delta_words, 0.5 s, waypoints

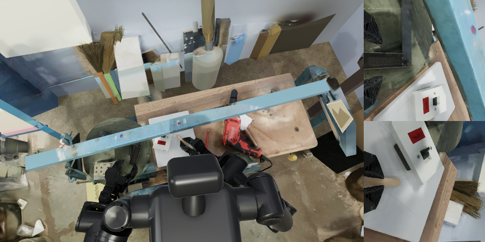R -2 1258 322, -57 59 57, 71 0 70, 12. L -267 1207 202, 21 62 76, 96 0 -26, 53. Camera 1287, -1 95 33, 100 1 0

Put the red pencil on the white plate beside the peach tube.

R away 1 tipaway 0 open 14 L tipaway 0 open 1
